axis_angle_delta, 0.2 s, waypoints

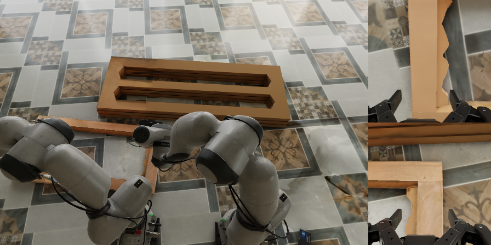R 378 205 64, 30 -1 -95, -4 -100 0, 89. L 264 894 69, 0 1 -100, -4 -100 -1, 89. Camera -88 34 1187, 48 1 -88, 6 -100 2

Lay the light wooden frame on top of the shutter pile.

right position: 0.0 0.0 -0.2; rotation: 0.00 0.82 -0.57 0.1; gripper: 8.9
left position: 0.1 0.0 -0.2; rotation: 0.50 0.66 -0.56 0.2; gripper: 8.9
